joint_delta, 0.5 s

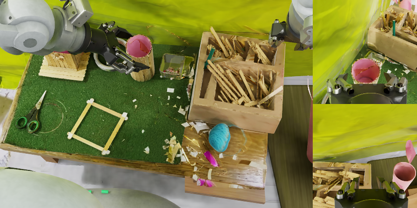R joints -123 -15 78 105 138 -41 46, 474 -407 133, 31 -4 -95, -13 -99 0, 40. L joints -33 -63 93 -97 -92 19 -5, 491 -93 85, 27 -58 -77, -91 -42 0, 85. Camera 2 -198 877, 41 7 -91, 3 -100 -6

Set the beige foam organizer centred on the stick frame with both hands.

R500500500500500500500499 L441550493436483533506501
